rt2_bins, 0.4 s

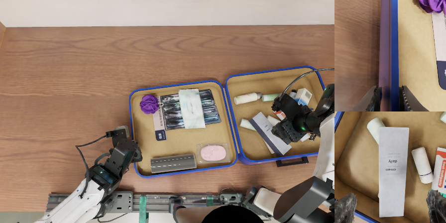R 243 -342 163, 21 17 -96, 62 -78 -1, 68. L 206 160 44, 64 -16 -75, 13 -94 31, 15. Camera 18 16 914, 34 2 -94, 1 -100 -2

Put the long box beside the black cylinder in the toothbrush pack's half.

0 125 129 111 132 137 127 74 128 128 128 128 128 128 235
